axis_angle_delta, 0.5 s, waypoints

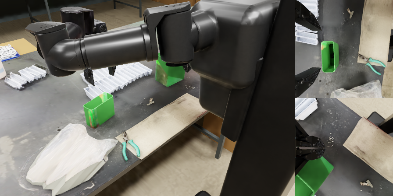R 359 -243 120, 2 2 -100, 72 69 3, 2. L 413 240 192, 0 0 -100, -21 98 0, 103. Camera -404 630 740, 64 -50 -58, -62 -79 0

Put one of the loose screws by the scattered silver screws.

right position: 0.3 -3.9 -3.6; rotation: -0.60 0.73 -0.33 1.8; gripper: 0.0
left position: 0.0 0.0 0.0; rotation: 0.56 0.28 0.78 0.1; gripper: 10.3
